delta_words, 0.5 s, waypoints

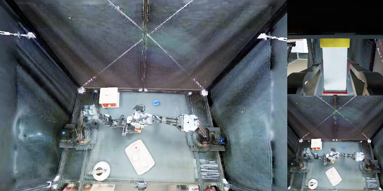R -25 999 240, 1 100 -3, -99 2 16, 37. L -34 1084 242, 98 10 -15, 15 0 99, 43. Camera 1144, 2 90 44, 100 -2 0

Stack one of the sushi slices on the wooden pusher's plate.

R up 30 near 10 tipnear 2 cw 6 tipleft 1 open 17 L left 1 tipaway 0 close 43
